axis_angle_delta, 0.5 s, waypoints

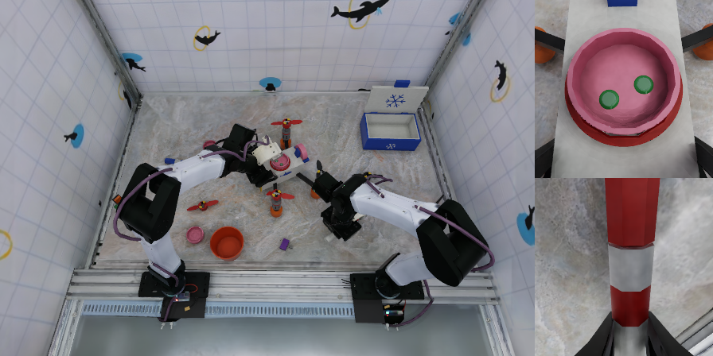R 151 -173 41, -6 -2 -100, -79 -61 6, 19. L 346 32 91, 28 -59 -76, -90 -44 0, 74. Camera -172 14 950, 49 2 -87, 1 -100 -2

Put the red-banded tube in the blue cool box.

right position: 0.8 0.3 1.1; rotation: 0.31 -0.95 0.03 3.7; gripper: 0.0
left position: -0.4 2.2 -0.1; rotation: 0.08 0.00 -1.00 12.1; gripper: 3.3
